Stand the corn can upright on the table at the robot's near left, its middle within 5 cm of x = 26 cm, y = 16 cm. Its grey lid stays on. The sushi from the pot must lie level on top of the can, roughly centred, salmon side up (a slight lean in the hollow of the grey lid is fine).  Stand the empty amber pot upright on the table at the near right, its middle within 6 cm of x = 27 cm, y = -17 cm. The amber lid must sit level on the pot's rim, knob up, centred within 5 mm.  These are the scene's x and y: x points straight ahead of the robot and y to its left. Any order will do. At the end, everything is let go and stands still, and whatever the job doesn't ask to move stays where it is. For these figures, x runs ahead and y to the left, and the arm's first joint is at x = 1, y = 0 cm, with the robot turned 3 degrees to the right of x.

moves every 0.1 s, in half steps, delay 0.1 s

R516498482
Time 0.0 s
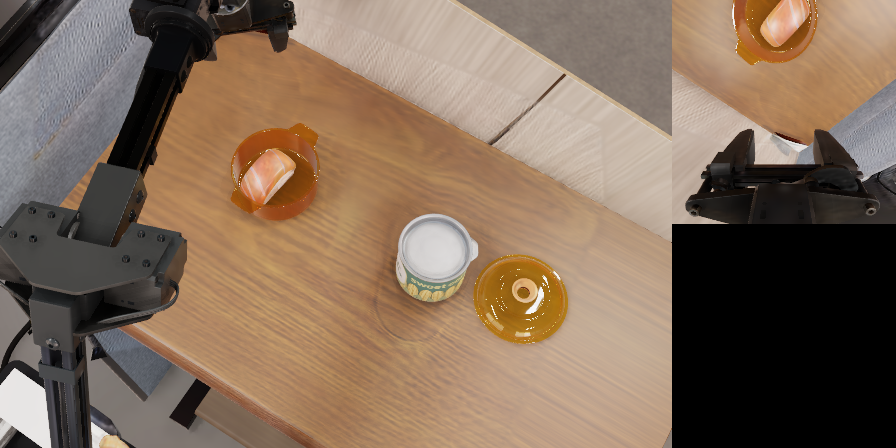C566 R480682375506598521401509489051

R526502465498500500500
R544502443494504503492
R554496427494506505492
R566496408489510507487
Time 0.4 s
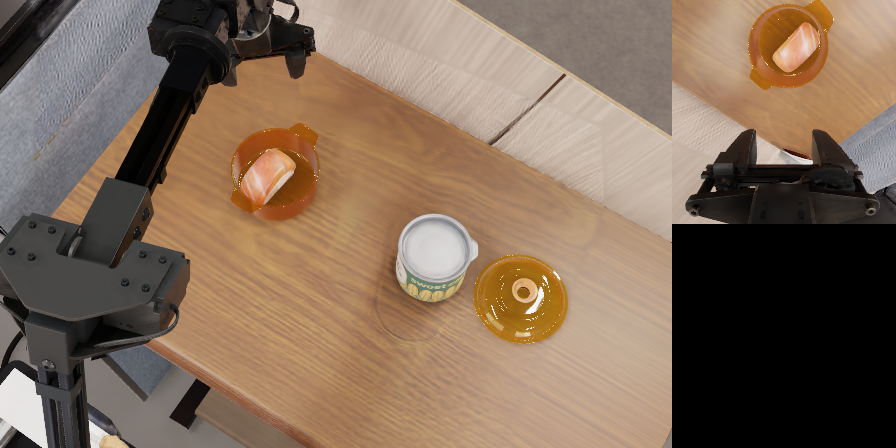C566 R487684365507598517401508491044

R573498395485512508490
R577500395485512508487
R577504395485514508491
R574514405491514507495
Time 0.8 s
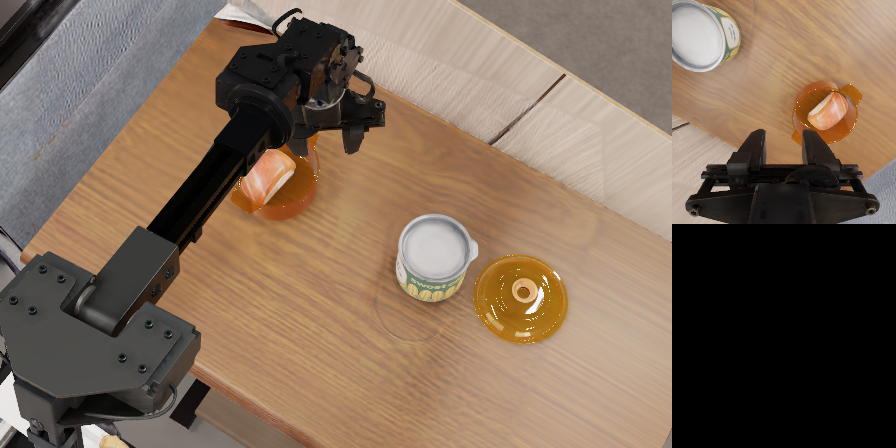C566 R502684345504600507400505498027

R569524414493512507500
R552548430489508505500
R540568445489506505500
R519558470491502505500
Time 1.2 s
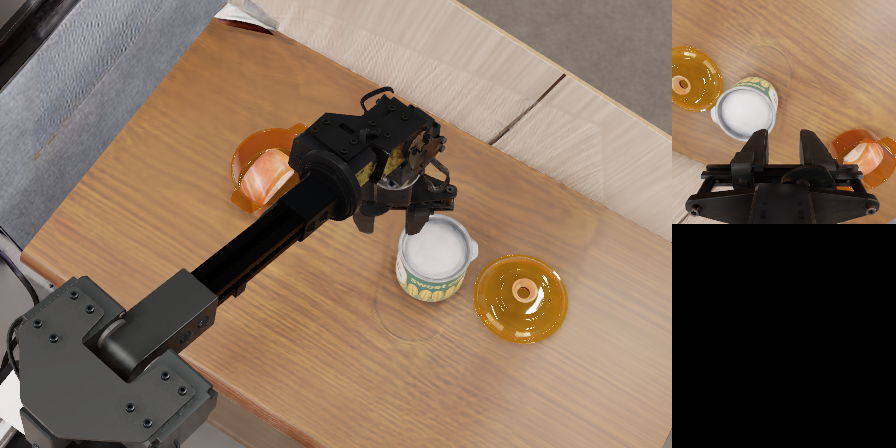C566 R514689331503600503400503505026

R503540490494498505500
R498524498
R496514498
R496510498
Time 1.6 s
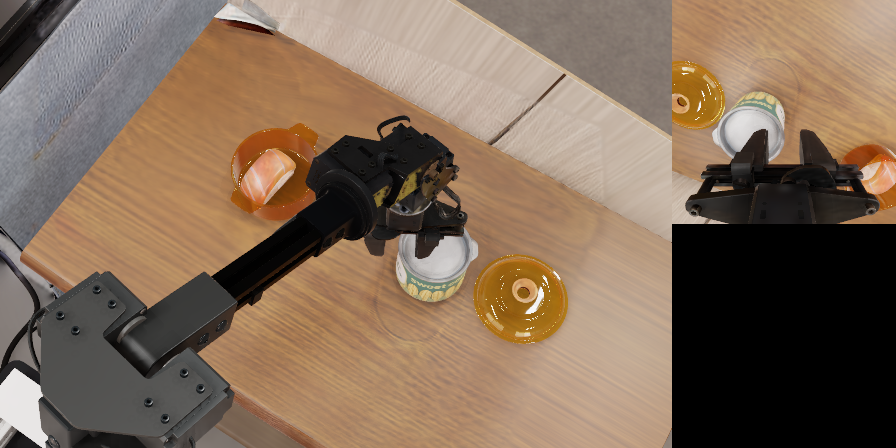C566 R514694330502600501400502506026

R496508498
R496508500
R496508500
R496506500
R498504500
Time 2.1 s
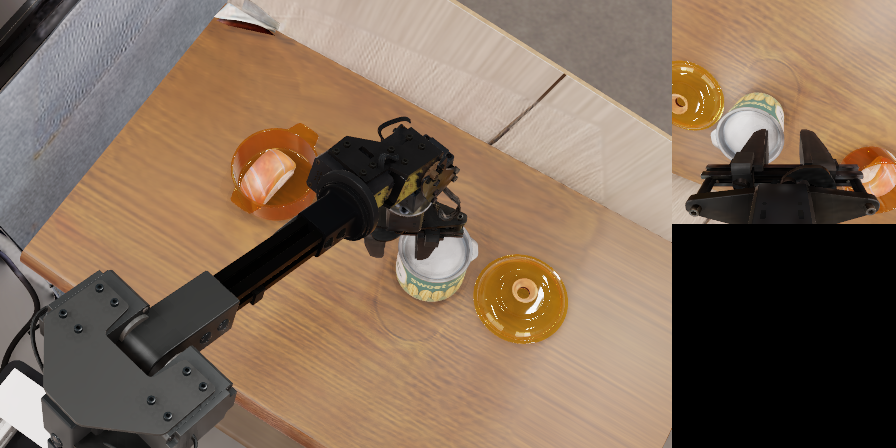C566 R514694330501600500400501505026

hold
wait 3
R507504507502500498500
R518508516504500496500
R516512514
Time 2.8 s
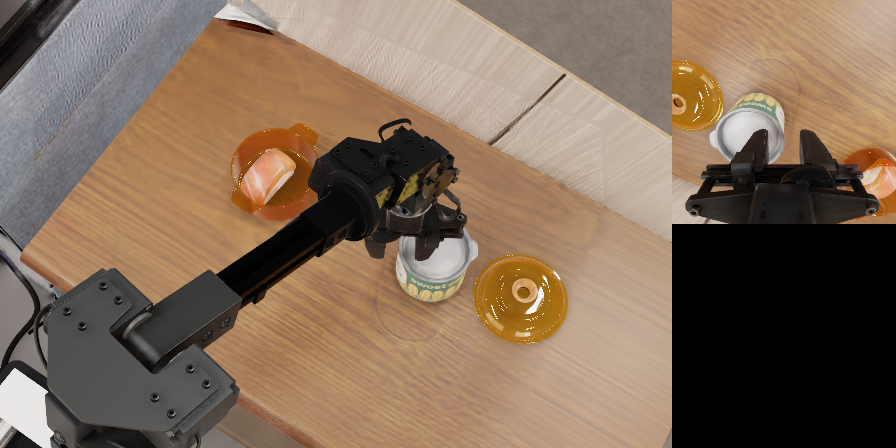C566 R515696330501600500400501504026

R509514509
R505506506502500500474
R504500504502500498474
R504498504500500498488
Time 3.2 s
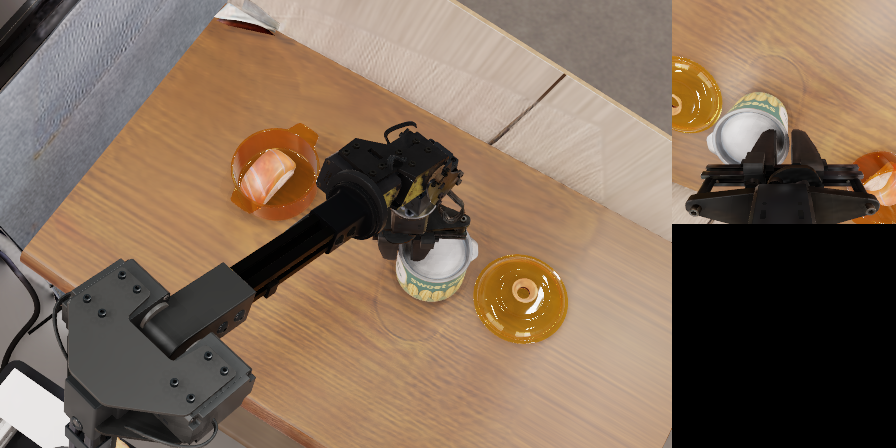C566 R516698331501600500400501504008

R502498504500500500493
R502496502502500500493
R502498500500502500493
R498480500
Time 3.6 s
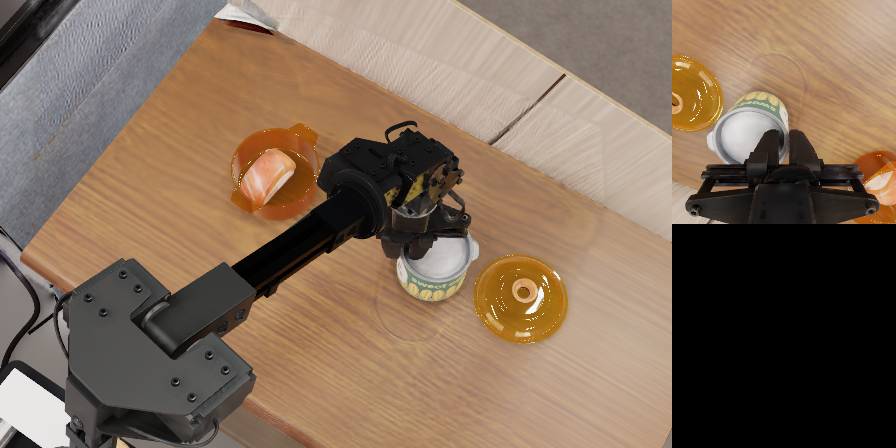C566 R516698331501600500400501504008

R498460498
R496466496
R496480496
R498486496
